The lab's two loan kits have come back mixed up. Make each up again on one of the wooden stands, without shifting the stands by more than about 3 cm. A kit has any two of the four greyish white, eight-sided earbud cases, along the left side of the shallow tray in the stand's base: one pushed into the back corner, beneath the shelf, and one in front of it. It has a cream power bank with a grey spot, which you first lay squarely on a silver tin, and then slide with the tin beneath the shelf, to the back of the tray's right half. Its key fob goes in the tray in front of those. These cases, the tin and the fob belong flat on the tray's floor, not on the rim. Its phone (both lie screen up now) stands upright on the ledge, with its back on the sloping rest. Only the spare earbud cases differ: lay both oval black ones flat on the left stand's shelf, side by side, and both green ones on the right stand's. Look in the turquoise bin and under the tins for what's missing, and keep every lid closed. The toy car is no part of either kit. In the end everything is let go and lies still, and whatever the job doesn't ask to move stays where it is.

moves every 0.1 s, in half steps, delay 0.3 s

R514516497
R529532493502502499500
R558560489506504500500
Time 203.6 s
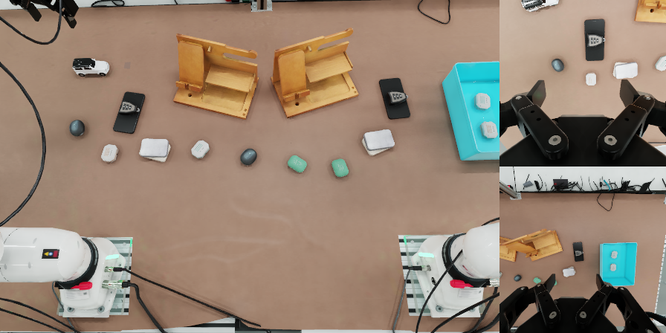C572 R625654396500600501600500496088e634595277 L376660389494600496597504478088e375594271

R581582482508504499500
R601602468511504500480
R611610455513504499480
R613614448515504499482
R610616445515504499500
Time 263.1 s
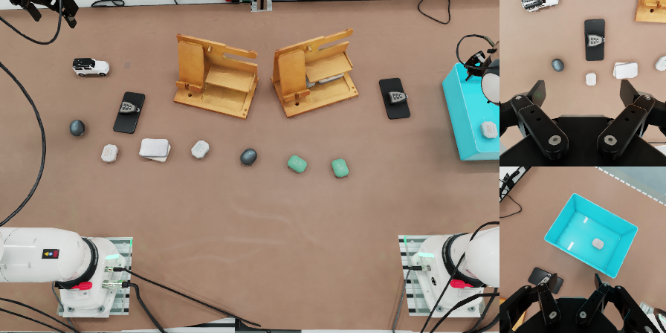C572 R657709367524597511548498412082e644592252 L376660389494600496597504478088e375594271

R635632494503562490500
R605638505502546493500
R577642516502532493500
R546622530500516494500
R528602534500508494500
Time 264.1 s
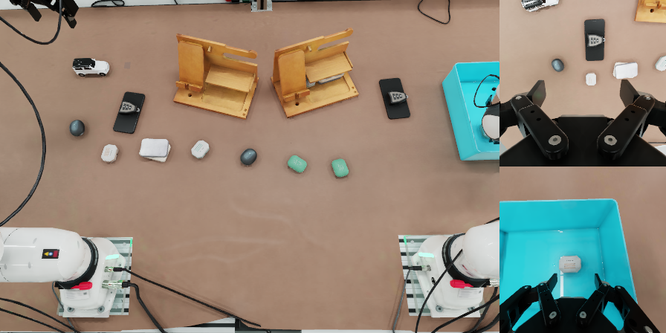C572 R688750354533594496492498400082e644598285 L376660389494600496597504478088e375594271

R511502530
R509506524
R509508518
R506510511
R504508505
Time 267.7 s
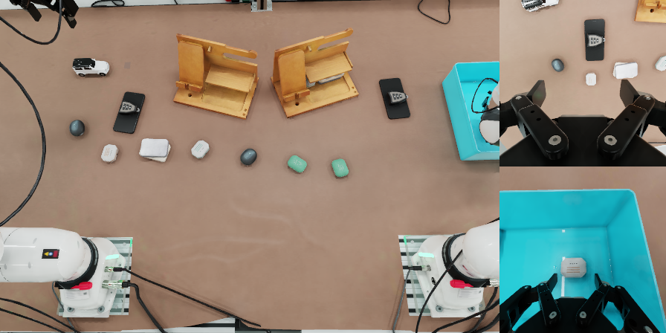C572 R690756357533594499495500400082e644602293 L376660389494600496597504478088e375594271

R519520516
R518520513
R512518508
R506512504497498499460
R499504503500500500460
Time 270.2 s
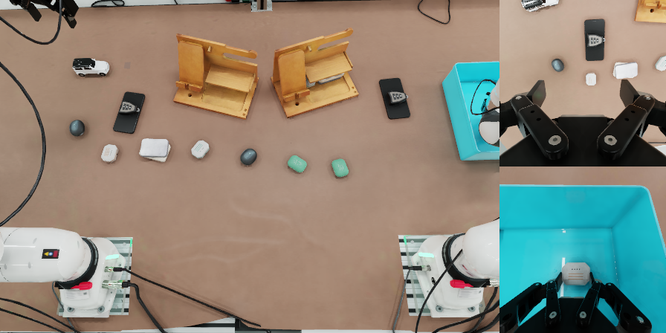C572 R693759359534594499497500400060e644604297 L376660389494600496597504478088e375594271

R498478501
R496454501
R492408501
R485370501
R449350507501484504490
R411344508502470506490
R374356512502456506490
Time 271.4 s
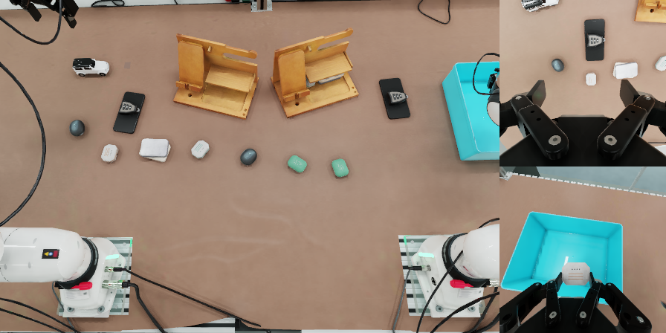C572 R678725363538592507518501402060e643593265 L376660389494600496597504478088e375594271

R345400525500438504490
R339410527500436504490
R328432531500432504490
R320450539500428504490
R316484540499426503490
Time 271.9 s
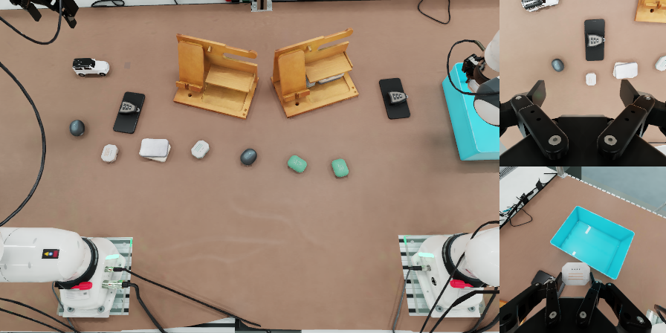C572 R650704366534592522553501415060e644592245 L376660389494600496597504478088e375594271

R312512546500424504490
R315548549500426504490
R320578549500430504490
R329612550497434503490
R338632551496438501490
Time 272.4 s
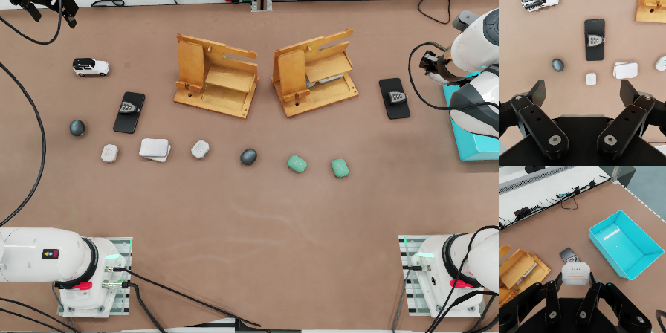C572 R619695371521591537585502447060e645593243 L376660389494600496597504478088e375594271

R345644553498440501490
R350646555500442500490
R350646557500442500490
R349646559500442500490
R352646561500444500490
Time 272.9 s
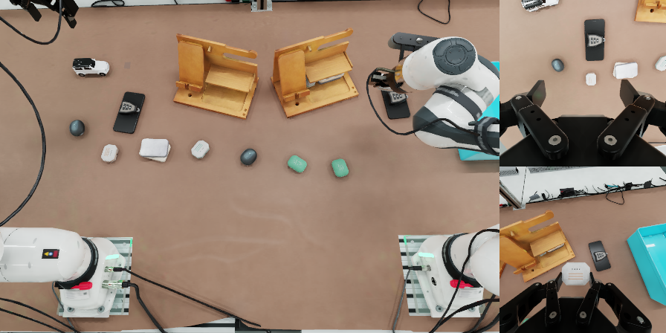C572 R590713374503590543599504485060e636592260 L376660389494600496597504478088e375594271

R353648562501446502490
R375640571501456502490
R397632578501466502490
R429610578503478501490
R449590573503486501490
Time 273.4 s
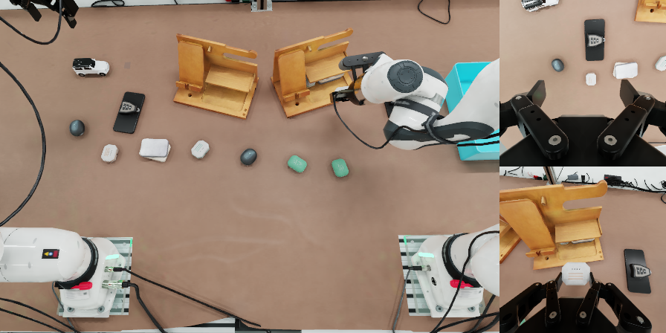C572 R568733379490590542599503516060e622598283 L376660389494600496597504478088e375594271

R467562555503490501490
R476540539503492501490
R484524525503494501490
R487520518
R490520512
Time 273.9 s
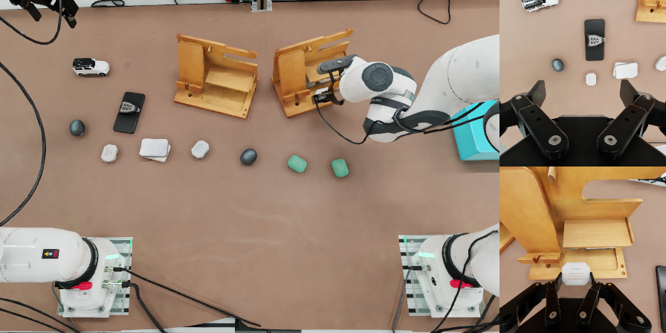C572 R556750388485590540596504528060e611611301 L376660389494600496597504478088e375594271

R490520512
R489522511
R491520510
R494514507
R495508504
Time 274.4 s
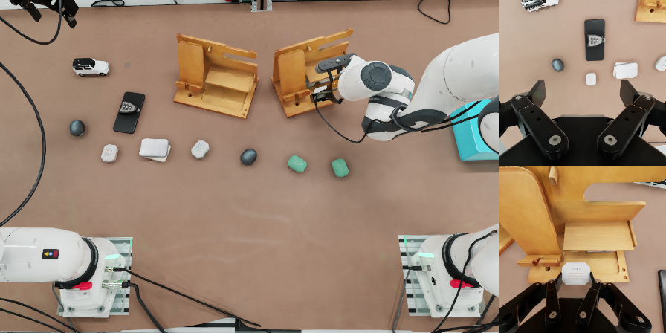C572 R555751390484590541595503530060e610612302 L376660389494600496597504478088e375594271

hold
R500494500
R501492497
R503494497
R505494496
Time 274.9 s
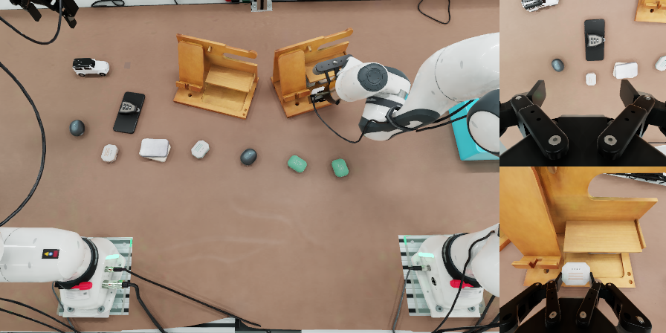C572 R554754391483590541595504531060e608614304 L376660389494600496597504478088e375594271

R505494496
R505494496
R505494496
R503494497
R503494497
R504494494
R504496494
R504498494
R504500494
R503500497
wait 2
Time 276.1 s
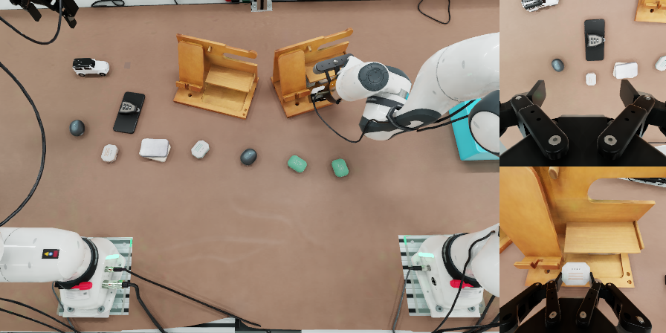C572 R554753391483590541595504531060e608614303 L376660389494600496597504478088e375594271

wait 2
R498508507
R496514512
R494520517
R491526523
R489532528
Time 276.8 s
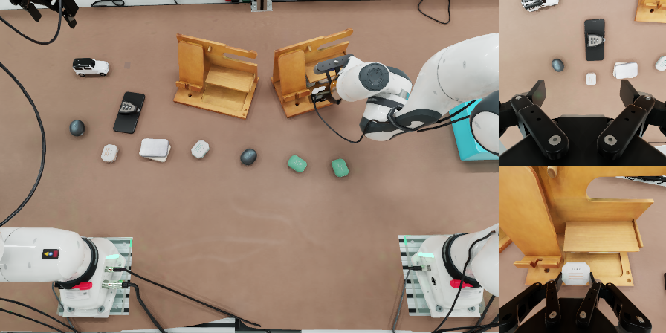C572 R554753391483590541595504530060e608614303 L376660389494600496597504478088e375594271

R486538531
R486536531
R485532527
R485528523
R486522520
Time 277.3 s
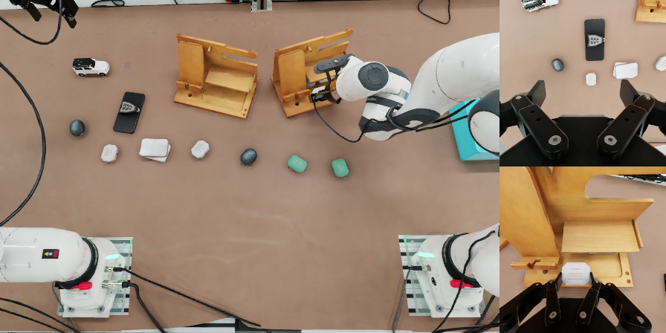C572 R555754392484590541595503530060e608614304 L376660389494600496597504478088e375594271

R487520518
R487520518
R489520515
R490516512
R492510507500500500514
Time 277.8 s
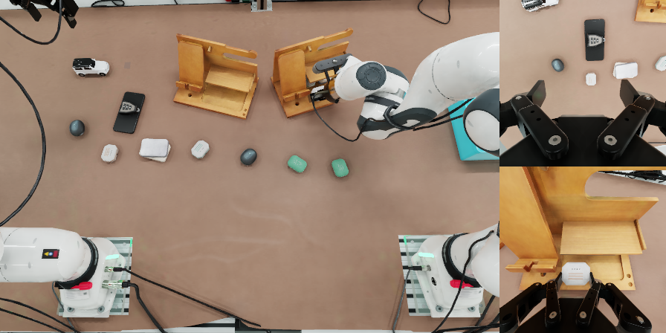C572 R554755393484590541595503530060e607616305 L376660389494600496597504478088e375594271

R494502502501500502507
R497496499501500502507
R499494496
R499492496
R500494496
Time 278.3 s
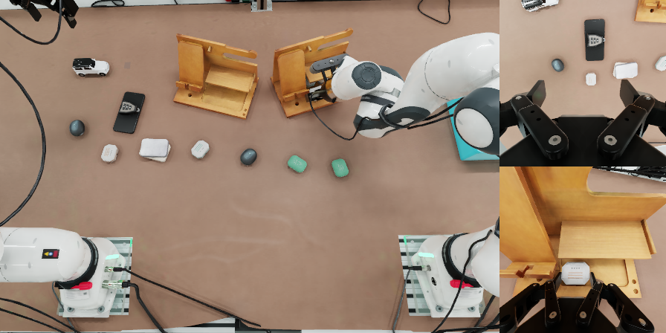C572 R553758395484590541595503530065e606619308 L376660389494600496597504478088e375594271

R500494496
R500494496
R502494495
R503494497
R503494497
R503496497
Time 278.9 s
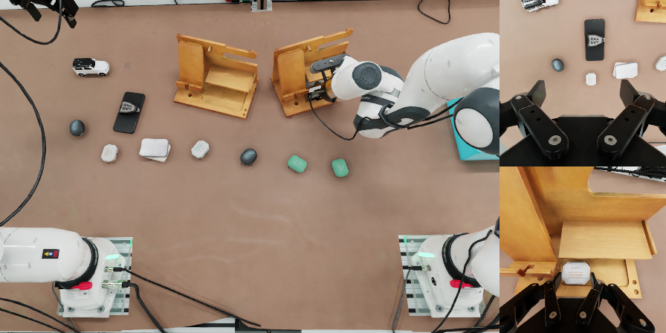C572 R552758396483590541595504531067e606619308 L376660389494600496597504478088e375594271

R507482485
R510470475
R518452457
R523440442
R554430433496504495500
R583424430492506495500
R627434452486512490500
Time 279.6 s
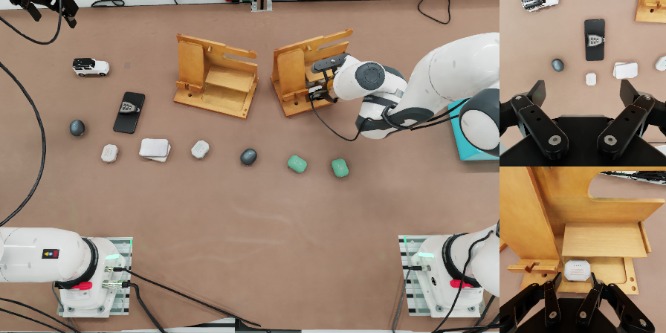C572 R553754393482589541595504531067e608616305 L376660389494600496597504478088e375594271

R658444472481512488500
R678460490481512488500
R681472498479512489500
R675490500479512489516
R665502499477510490516
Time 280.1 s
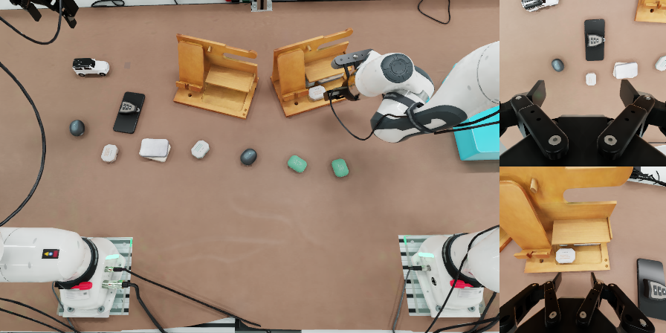C572 R566743386486592538597505525067e619605296 L376660389494600496597504478088e375594271

R655514501476510492515
R649522503476510494500
R631530506479510495500
R611536511481508496500
R570544514487504499500
